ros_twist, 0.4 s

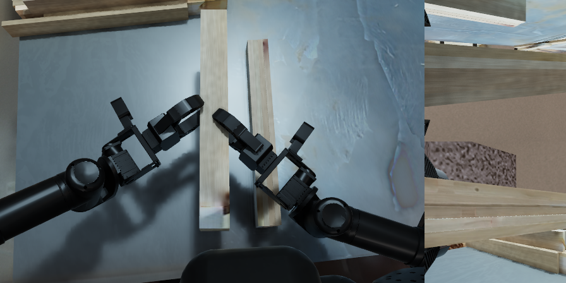R 425 -13 187, 76 65 0, 0 0 -100, 66. L 461 0 186, 48 -88 0, 0 0 100, 94. Camera 145 28 1012, 26 -3 -96, -12 -99 0

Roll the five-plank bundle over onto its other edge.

right_twist: {linear: {x: 0.000, y: 0.000, z: 0.000}, angular: {x: 0.00, y: 0.00, z: 0.00}}
right_gripper: {position: 0.024}
left_twist: {linear: {x: -0.002, y: -0.013, z: -0.001}, angular: {x: 0.00, y: 0.00, z: 0.00}}
left_gripper: {position: 0.094}
